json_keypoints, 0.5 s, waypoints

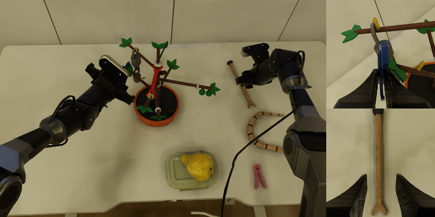R 570 -296 59, 37 11 -92, 30 -95 0, 39. L 504 97 180, 85 -36 -39, -49 -80 -34, 8. Camera -2 0 855, 50 -2 -86, 1 -100 3
{"right": {"points": [526.4, -309.9, 170.2, 561.5, -268.1, 59.3, 579.2, -324.2, 59.4]}, "left": {"points": [402.3, 139.8, 226.7, 497.2, 85.7, 175.1, 511.1, 108.2, 184.8]}}

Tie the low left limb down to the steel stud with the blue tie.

{"right": {"points": [526.4, -309.8, 170.1, 561.3, -267.4, 59.3, 579.3, -324.5, 59.3]}, "left": {"points": [395.9, 134.7, 167.6, 493.4, 83.1, 119.3, 503.0, 99.6, 125.1]}}
